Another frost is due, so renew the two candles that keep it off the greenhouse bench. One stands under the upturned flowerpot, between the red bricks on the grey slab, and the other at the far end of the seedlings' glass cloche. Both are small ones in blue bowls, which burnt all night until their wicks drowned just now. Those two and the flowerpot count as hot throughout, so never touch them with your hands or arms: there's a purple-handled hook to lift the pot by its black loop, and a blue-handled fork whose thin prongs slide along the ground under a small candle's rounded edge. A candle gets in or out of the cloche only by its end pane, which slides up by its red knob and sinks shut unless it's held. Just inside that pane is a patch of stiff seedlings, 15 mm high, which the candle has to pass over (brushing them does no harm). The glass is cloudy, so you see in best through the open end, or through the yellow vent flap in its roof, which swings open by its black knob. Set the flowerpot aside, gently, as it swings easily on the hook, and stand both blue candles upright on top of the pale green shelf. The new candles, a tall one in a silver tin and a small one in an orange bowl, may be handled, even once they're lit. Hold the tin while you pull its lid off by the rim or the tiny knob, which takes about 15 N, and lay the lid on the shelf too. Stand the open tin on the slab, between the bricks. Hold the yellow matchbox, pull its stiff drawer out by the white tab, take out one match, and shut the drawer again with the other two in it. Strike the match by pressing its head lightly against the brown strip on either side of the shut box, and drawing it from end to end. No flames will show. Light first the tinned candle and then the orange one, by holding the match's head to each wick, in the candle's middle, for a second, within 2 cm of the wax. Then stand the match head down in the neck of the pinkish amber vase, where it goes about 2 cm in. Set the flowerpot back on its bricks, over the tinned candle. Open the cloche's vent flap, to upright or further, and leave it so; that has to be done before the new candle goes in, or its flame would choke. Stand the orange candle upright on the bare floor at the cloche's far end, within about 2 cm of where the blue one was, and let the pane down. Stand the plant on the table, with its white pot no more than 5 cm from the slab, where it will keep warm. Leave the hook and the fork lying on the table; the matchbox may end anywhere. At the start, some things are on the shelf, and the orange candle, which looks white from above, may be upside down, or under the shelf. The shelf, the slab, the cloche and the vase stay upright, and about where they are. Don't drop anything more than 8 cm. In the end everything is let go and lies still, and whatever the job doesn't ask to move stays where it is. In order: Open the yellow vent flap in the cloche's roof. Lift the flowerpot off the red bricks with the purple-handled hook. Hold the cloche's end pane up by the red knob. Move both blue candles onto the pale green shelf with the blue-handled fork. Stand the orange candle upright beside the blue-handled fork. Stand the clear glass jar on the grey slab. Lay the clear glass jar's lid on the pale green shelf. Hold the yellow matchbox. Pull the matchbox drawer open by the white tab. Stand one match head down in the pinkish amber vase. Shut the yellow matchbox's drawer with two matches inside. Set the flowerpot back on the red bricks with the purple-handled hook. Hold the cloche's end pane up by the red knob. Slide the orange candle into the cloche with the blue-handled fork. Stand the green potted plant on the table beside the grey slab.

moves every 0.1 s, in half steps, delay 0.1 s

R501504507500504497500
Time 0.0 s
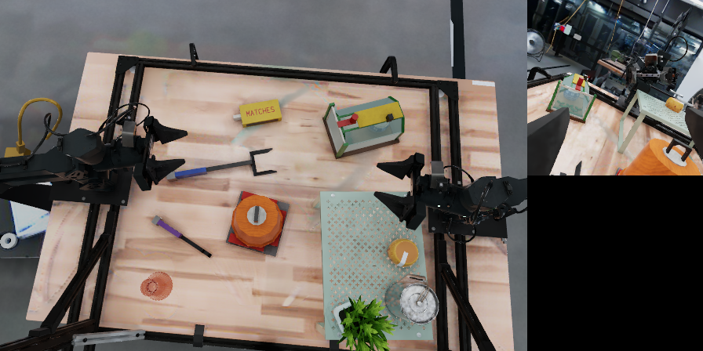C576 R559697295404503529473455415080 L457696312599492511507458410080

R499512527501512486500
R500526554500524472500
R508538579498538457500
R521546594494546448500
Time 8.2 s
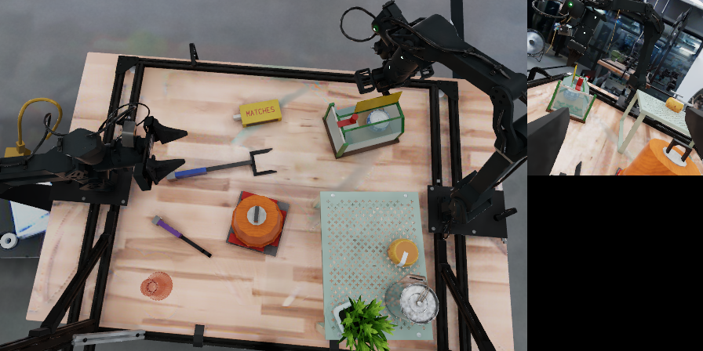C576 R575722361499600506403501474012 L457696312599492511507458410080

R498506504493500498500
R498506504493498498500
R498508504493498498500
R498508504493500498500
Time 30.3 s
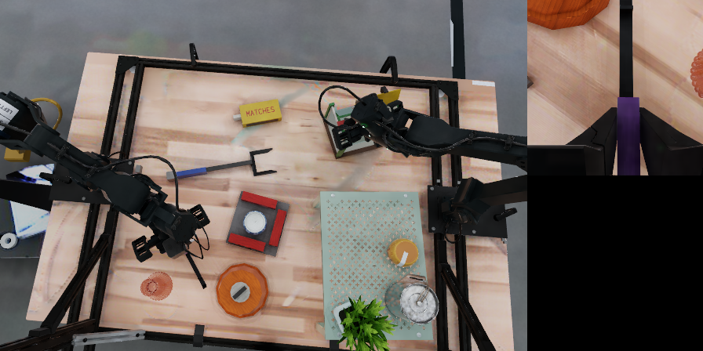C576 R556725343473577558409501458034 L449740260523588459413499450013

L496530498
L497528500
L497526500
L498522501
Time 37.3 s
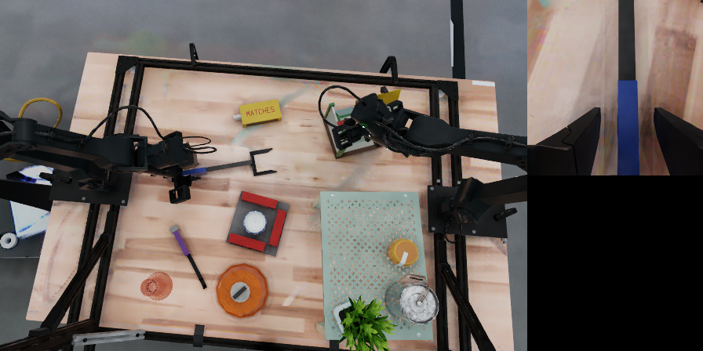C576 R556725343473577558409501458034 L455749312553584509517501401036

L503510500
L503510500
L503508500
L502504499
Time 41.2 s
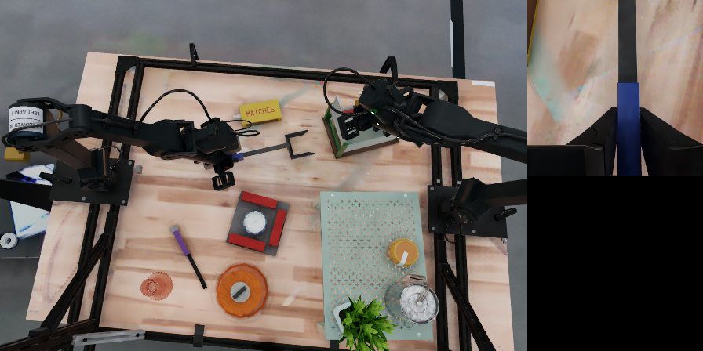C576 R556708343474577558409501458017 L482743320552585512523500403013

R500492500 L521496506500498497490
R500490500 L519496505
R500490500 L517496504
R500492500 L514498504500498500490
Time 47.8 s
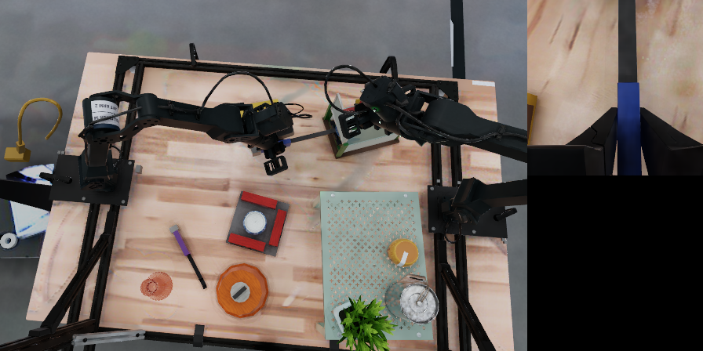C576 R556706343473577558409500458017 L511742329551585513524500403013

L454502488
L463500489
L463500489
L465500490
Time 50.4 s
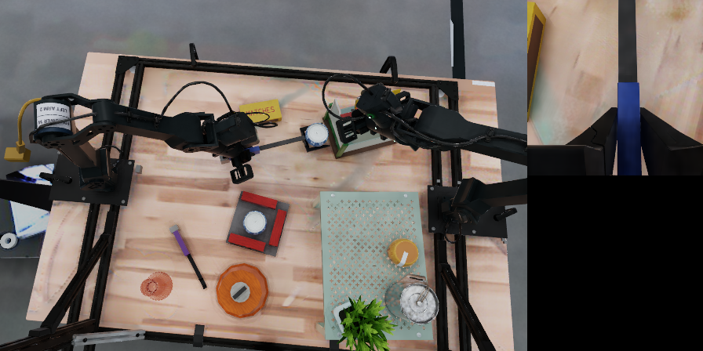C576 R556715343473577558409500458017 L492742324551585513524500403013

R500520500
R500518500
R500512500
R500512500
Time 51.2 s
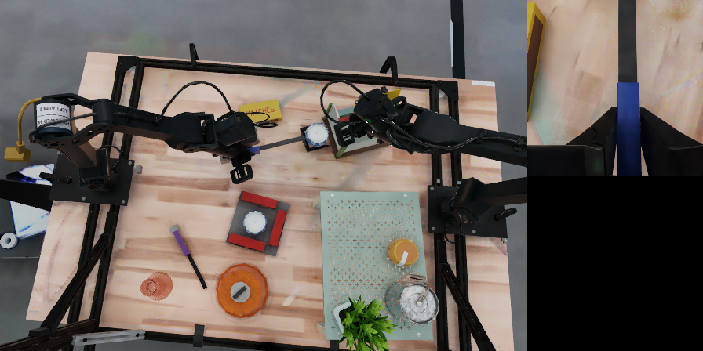C576 R556720343473577558409500458017 L492742324551585513524500403013

R500512500
R500510500
R500510500
R500510500
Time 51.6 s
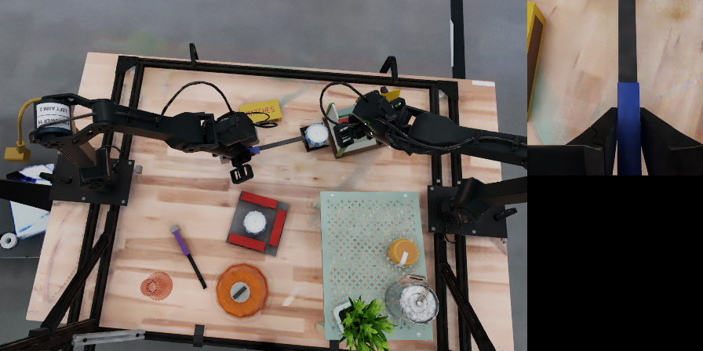C576 R556722343473577558409500458017 L492742324551585513524500403013

R500510500
R500510500
R500510500
R500510500
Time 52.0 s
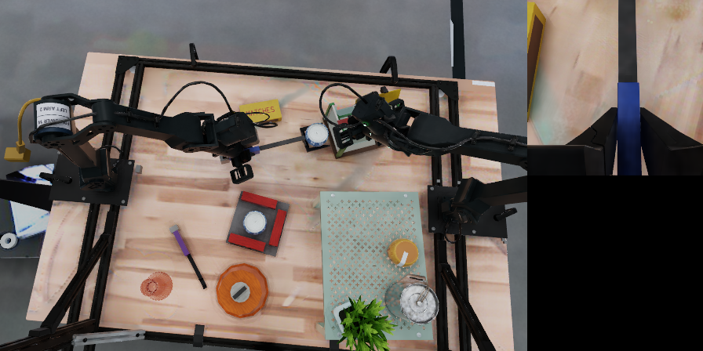C576 R556724343473577558409500458017 L492742324551585513524500403013

R500510500
R500508500
R500504500
hold
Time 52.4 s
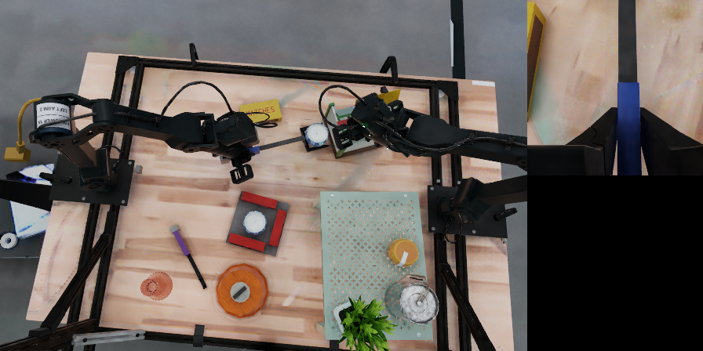C576 R556725343473577558409500458017 L492742324551585513524500403013

hold
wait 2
R500502500500500500540
R500502500500500500540
R502500499500500500540
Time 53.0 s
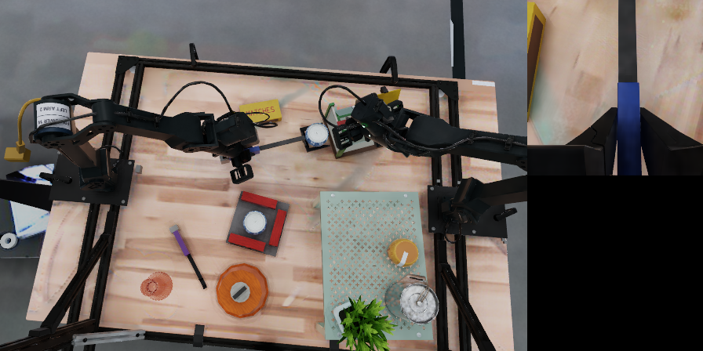C576 R556725343473577558409500458045 L492742324551585513524500403013

R500500500500500500534
R500500500500500500521
R500500500500500500510
hold
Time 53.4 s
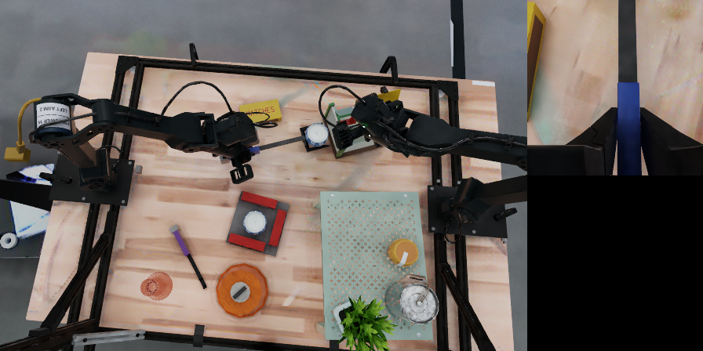C576 R556725343473577558409500458079 L492742324551585513524500403013

hold
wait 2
R502490493
R505480488
R507474484
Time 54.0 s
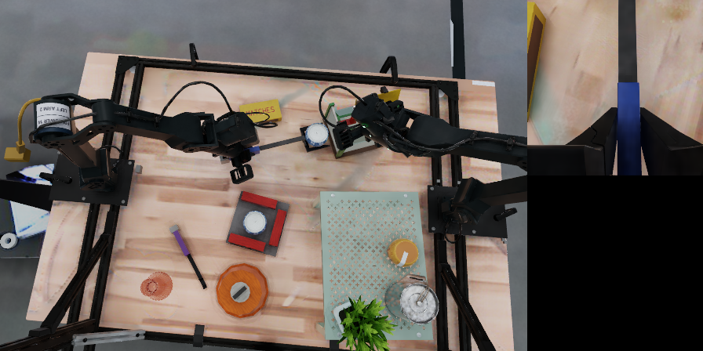C576 R556724342473577558409501458079 L492742324551585513524500403013

R505480491
R505480491
R505478488
R506474485
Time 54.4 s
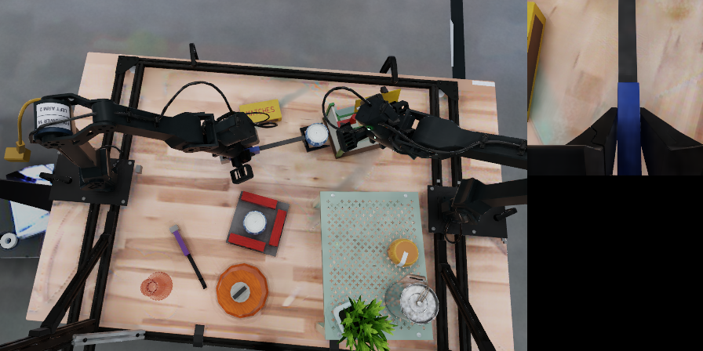C576 R557720340474577558409501458079 L492742324551585513524500403013

R504478489
R503488495
R500496500
hold
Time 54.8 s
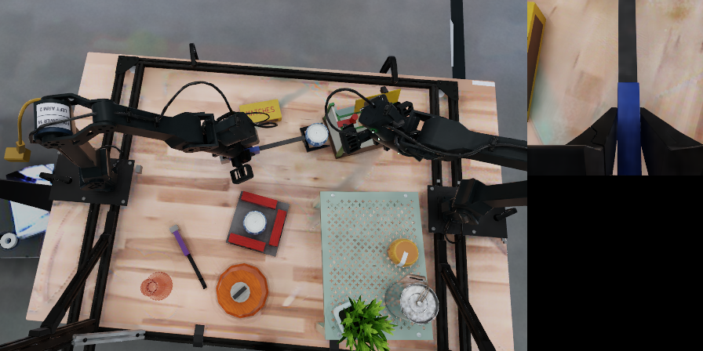C576 R558717338473577558410501457079 L492742324551585513524500403013

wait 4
R495498491499494498500
R485492466498478494500
R473486432495458488500
R467478397493436485500
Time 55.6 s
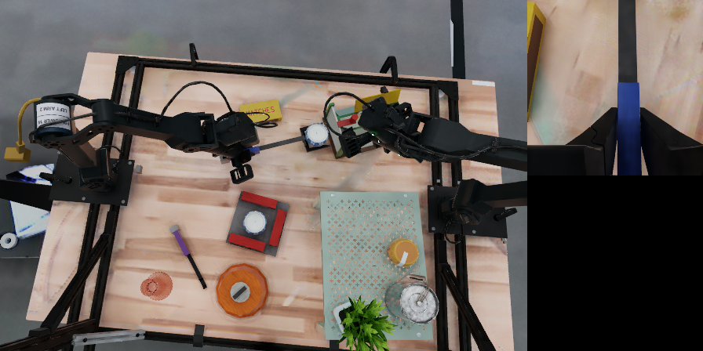C576 R555715332469579553416503446079 L492742324551585513524500403013

R470470369493420482500
R484466348495408481500
R505462333495398481500
R530460328495392481500
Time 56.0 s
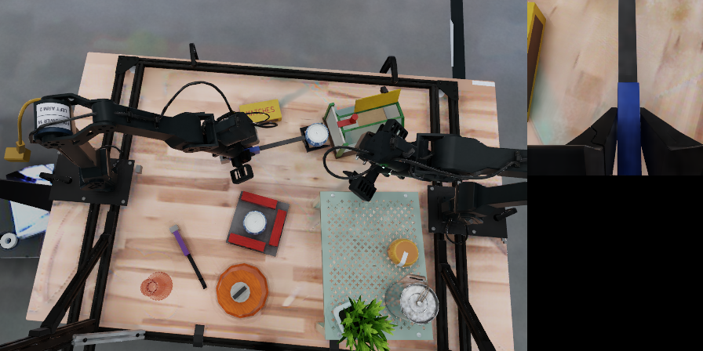C576 R551709303455586525464508407079 L492742324551585513524500403013

R552458333496390485500
R572456348497394490500
R588460371496400493500
R593464395495410494500
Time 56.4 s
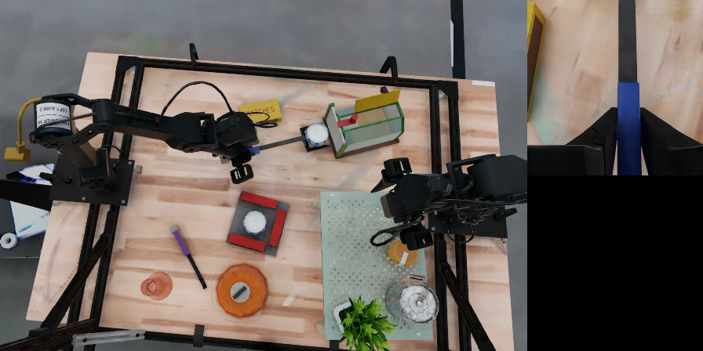C576 R562701275456590492528505404079 L492742324551585513524500403013

R586468422496426495500
R569476446497446497500
R543486470497468500500
R517496489498486501500
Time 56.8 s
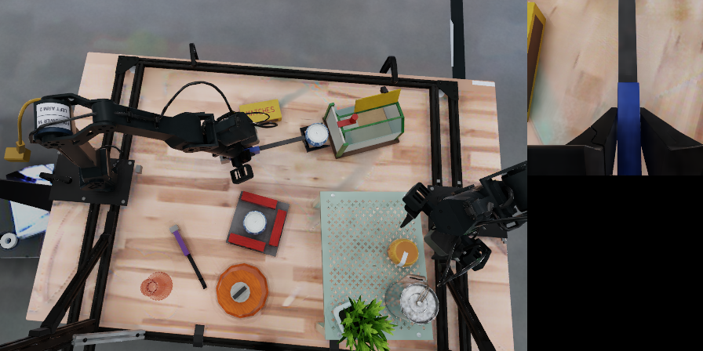C576 R578695260469590470570501429079 L492742324551585513524500403013

R503498497
hold
hold
hold
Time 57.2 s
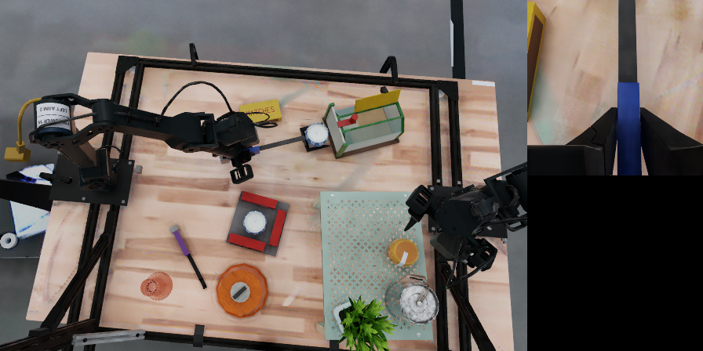C576 R578695260469590469571501430079 L492742324551585513524500403013

hold
R499512498
R497524497
R495530497
R495526497
R493526495
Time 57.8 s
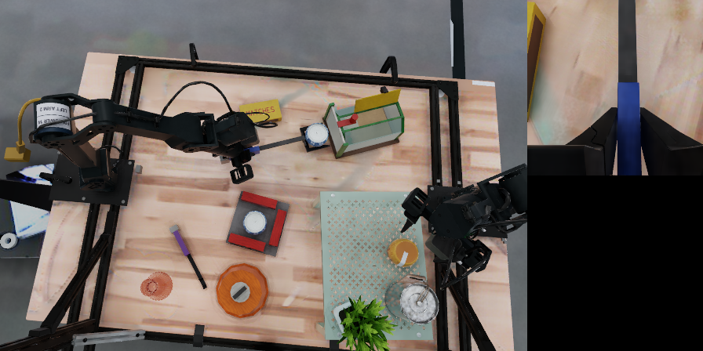C576 R578700259469590469572501430079 L492742324551585513524500403013

R495526494
R496524495
R495522497
R495520497
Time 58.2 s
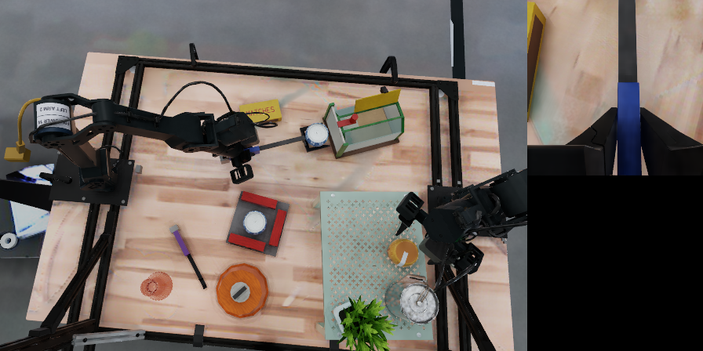C576 R577704258469590469572501430079 L492742324551585513524500403013

R497510500
R499510498
R496512495
R496514495
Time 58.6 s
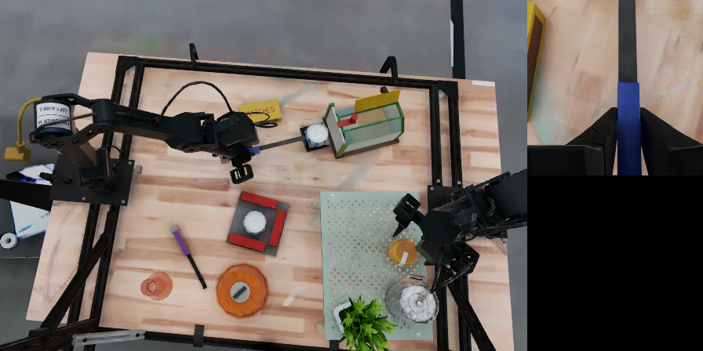C576 R576707257469590469572501430079 L492742324551585513524500403013

R495512497
R497512497
R497512497
R497510497
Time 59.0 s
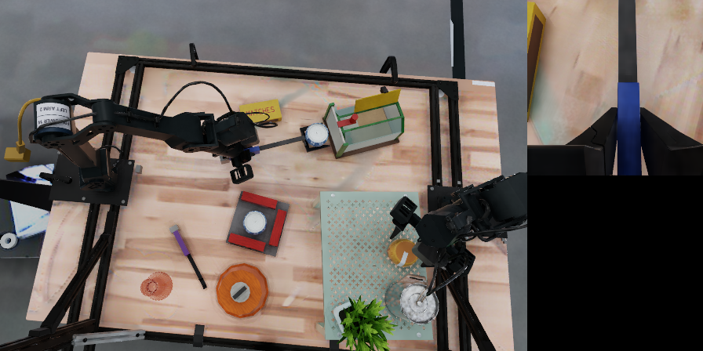C576 R575709257469590469572501430079 L492742324551585513524500403013

R496508498
R496508498
R497510497
R497510497
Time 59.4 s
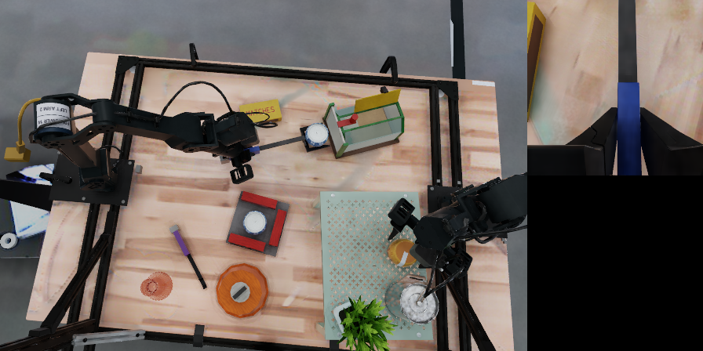C576 R575710256469590469572501430079 L492742324551585513524500403013

R497510497
R497510497
R497508497
R496508498
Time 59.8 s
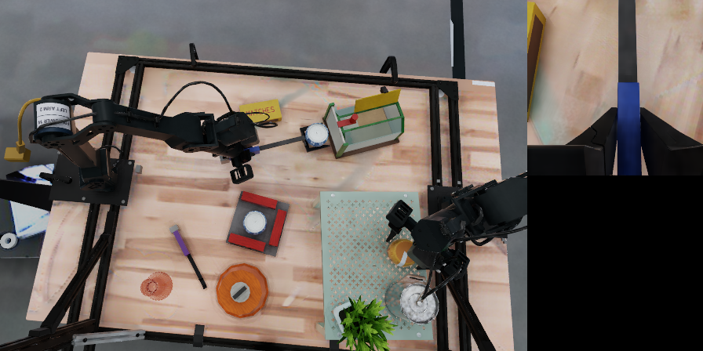C576 R574712255469590469572501430079 L492742324551585513524500403013

R496508498
R499506498
hold
hold
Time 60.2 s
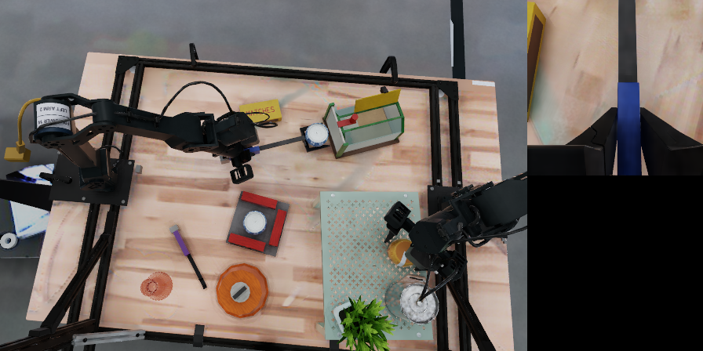C576 R574713255469590469572501430079 L492742324551585513524500403013

hold
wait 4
R501500502500500500470
R500500500500500500470
R500500500500502500480
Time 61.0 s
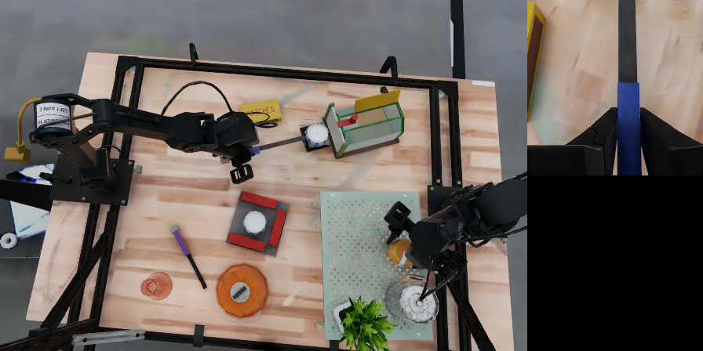C576 R574713255469590469572501430065 L492742324551585513524500403013

R500500500500500500488
R500500500500500500488
R500500500500500500488
R501488502
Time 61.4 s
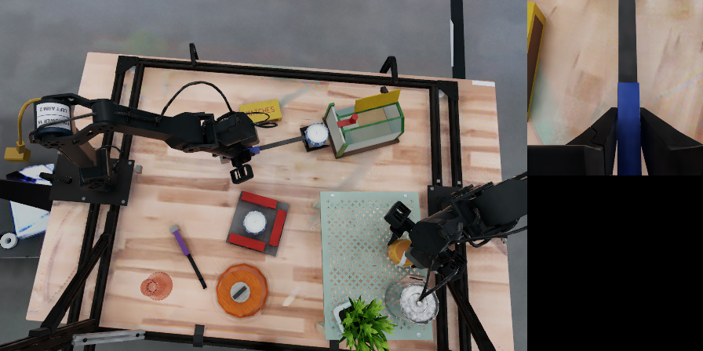C576 R574713255469590469571501430062 L492742324551585513524500403013

R500476500
R499468498
R500476500
R500476500
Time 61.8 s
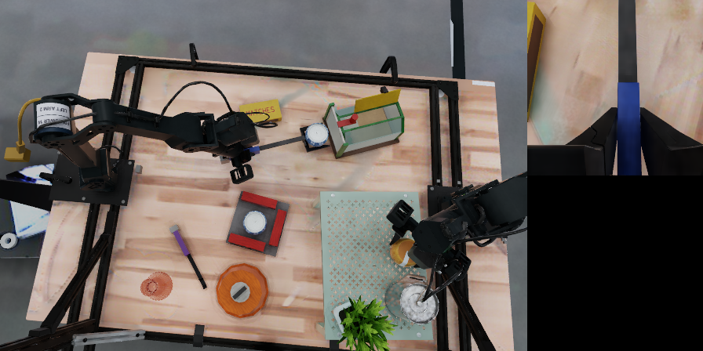C576 R574709255469590469571501430062 L492742324551585513524500403013

R500472500
R498468501
R500468500
R500474500
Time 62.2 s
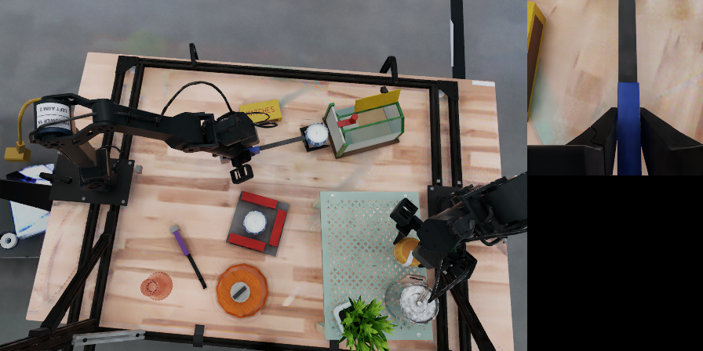C576 R574703255469590470571501430062 L492742324551585513524500403013

R500474500
R500470500
R500468500
R500474500
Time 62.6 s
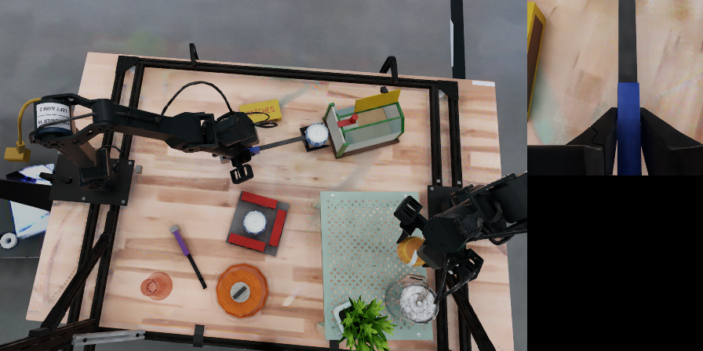C576 R574698255469590469571501430062 L492742324551585513524500403013

R500486500
hold
hold
hold
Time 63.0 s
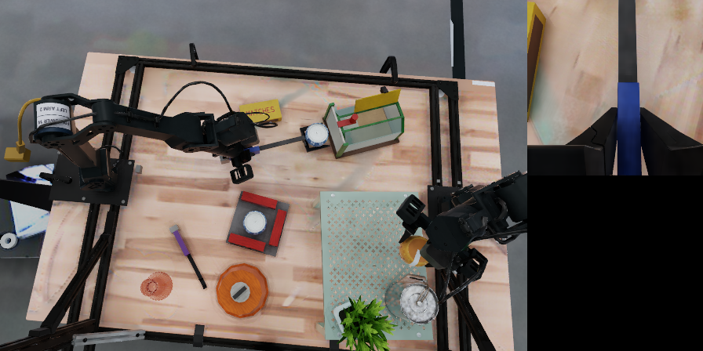C576 R574696255469590469571501430062 L492742324551585513524500403013

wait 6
L496492493500502503490
L492480484
L491454471500506500490
L494436461499510498490
L510414456499514498490
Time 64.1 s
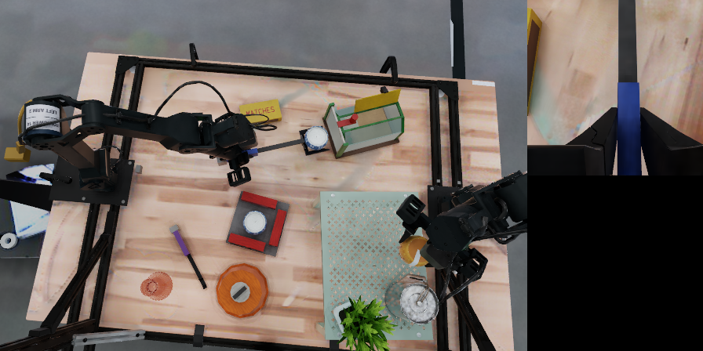C576 R574696255469590469571501430062 L490736320551585511522500402013

L524404454500514500490
L543402452502516499490
L553410451502518499490
L561420442499520498490
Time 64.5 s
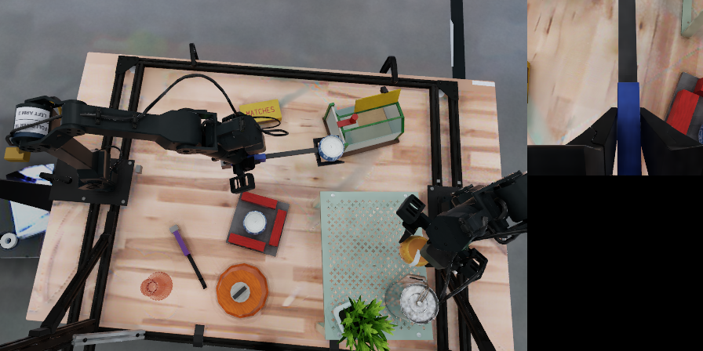C576 R574696255469590469571501430062 L497717311552585506511500401013

L563430432499522498490
L551456430499520498490
L537478431500518500490
L528490436500516500490
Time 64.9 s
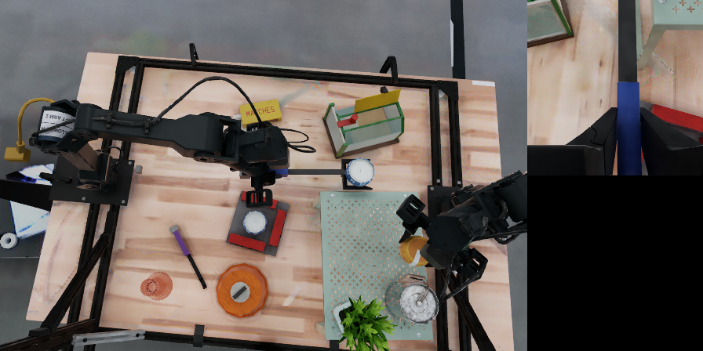C576 R574696255469590469571501430062 L508706298554584498498499400013

L518494459500510500490
L515498464500510500490
L515504467500510500490
L512506464500510500490
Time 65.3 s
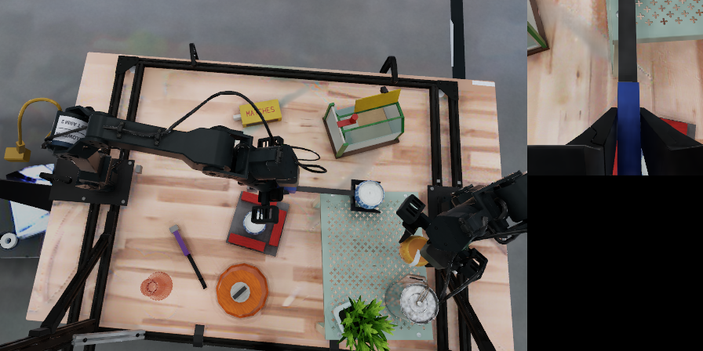C576 R574696255469590469571501430062 L512705288553585494489500401013

L511504470502508499490
L511502478
L507502486500504500490
L506500492
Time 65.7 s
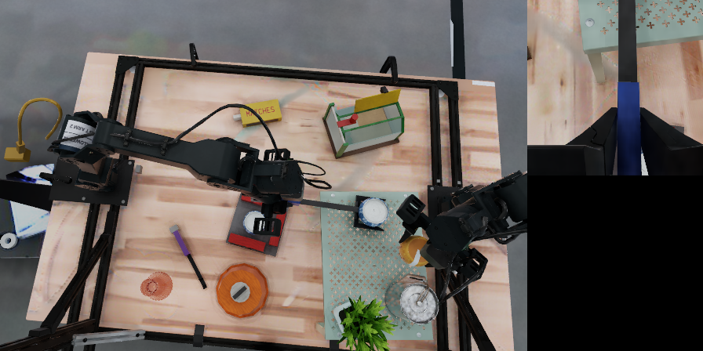C576 R574696255469590469571501430062 L514706283553584491484500401013

L508500491499504498490
L508500491
L509500492
L508500494500504500490
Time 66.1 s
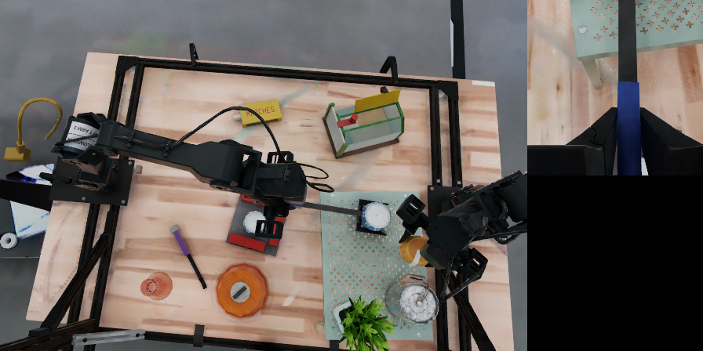C576 R574696255469590469571501430062 L515706282553584490483500401013

L508500494
L506500492
L503500495
hold
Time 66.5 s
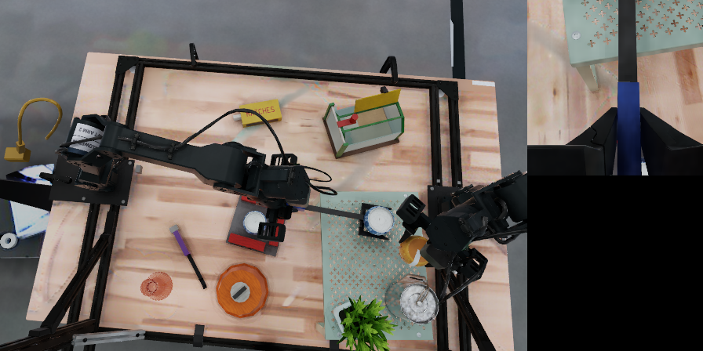C576 R574696255469590469571501430062 L517706280553584489481500402013

hold
hold
L501514502500500503490
L502526499501500504490
L500528500502500506490
